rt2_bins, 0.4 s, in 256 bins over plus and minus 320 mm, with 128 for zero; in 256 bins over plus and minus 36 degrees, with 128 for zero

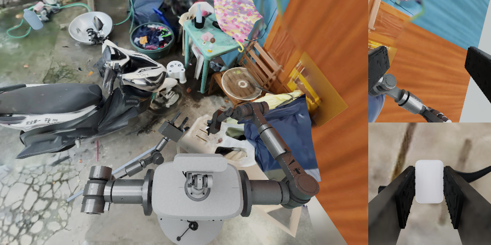R 563 -137 477, 8 34 -94, 97 -24 0, 25. L 523 60 733, 70 -59 40, 3 58 81, 77. Camera -120 39 1843, 47 1 -88, 1 -100 -1

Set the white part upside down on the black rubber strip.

0 128 128 128 128 128 128 120 128 128 128 128 128 128 48
